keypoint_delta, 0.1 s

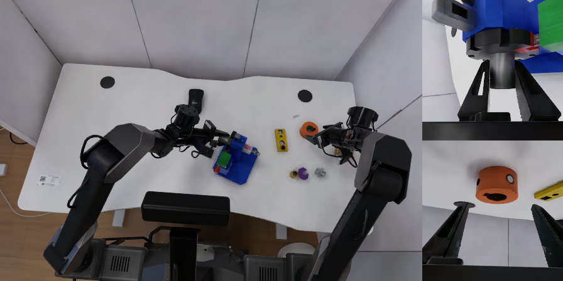R 386 887 393, -26 82 51, -89 1 -46, 75. L 56 854 351, 86 49 14, -30 72 -63, 26. Camera 947, 1 93 38, 100 -1 0

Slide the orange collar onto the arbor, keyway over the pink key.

R499507505506502500496500501 L500500500504491508496509492
